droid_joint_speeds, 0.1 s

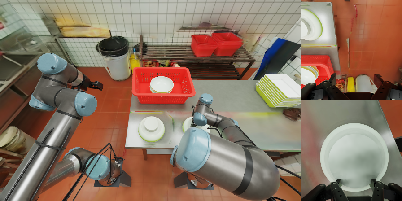R joints 65 -102 140 -129 -90 -93, 348 -314 81, 1 -1 -100, -93 36 -1, 65. L joints 73 -126 111 -102 -82 -15, 374 365 430, 47 1 -88, -1 100 1, 88. Camera -112 10 932, 63 2 -78, 2 -100 -1

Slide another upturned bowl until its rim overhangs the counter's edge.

[-0.19, -0.05, 0.04, 0.01, 0.00, -0.19, 0.26, 0.00, 0.00, 0.00, 0.00, 0.00, 0.00, 0.00]
